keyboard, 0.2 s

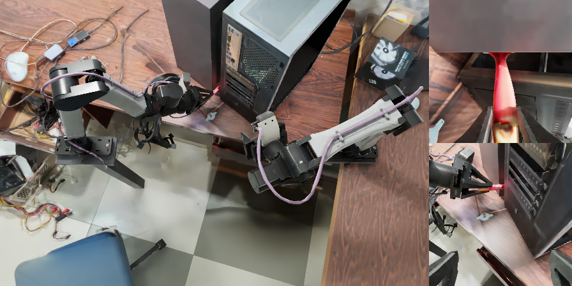R 115 757 281, -38 51 77, 90 0 44, 74. L -26 895 467, 81 38 45, 39 -92 8, 19. Camera 979, -1 95 30, 100 1 0

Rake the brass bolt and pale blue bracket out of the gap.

L> a4 f1 s3 x19
